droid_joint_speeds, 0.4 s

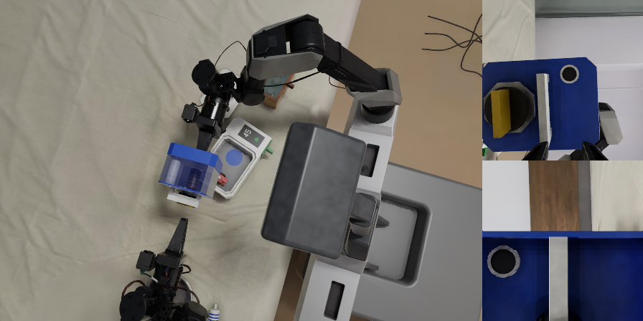R joints 18 118 -54 -64 70 73, 371 -45 256, 0 100 -1, -3 -1 -100, 10. L joints -10 109 -45 -64 -79 -71, 355 107 287, 1 -100 -1, -2 -1 100, 24. Camera 235 71 1062, 5 -17 -98, -96 -28 0

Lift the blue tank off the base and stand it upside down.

[0.00, -0.01, 0.01, 0.00, -0.02, -0.02, 1.00, 0.00, 0.03, 0.01, -0.06, 0.00, -0.01, 0.76]
